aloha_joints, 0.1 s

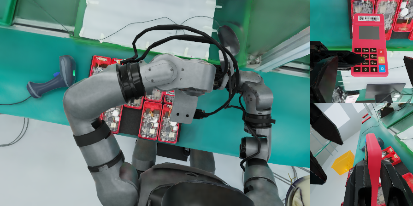R joints -45 -15 5 15 34 47 71, 292 36 172, -3 100 5, 83 5 -55, 14. L joints -118 50 -84 -4 -14 -22 -91, 255 49 212, 11 5 -99, -5 100 5, 79. Camera 161 91 724, 6 2 -100, 19 -98 -1
[-2.061, 0.880, -1.475, -0.066, -0.250, -0.389, -1.583, 0.99, -0.784, -0.266, 0.091, 0.270, 0.599, 0.819, 1.232, 0.17]

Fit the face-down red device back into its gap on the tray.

[-2.152, 0.755, -1.608, 0.366, -0.351, -0.700, -1.605, 1.00, -0.717, -0.220, 0.123, 0.329, 0.365, 0.072, 1.338, 0.00]
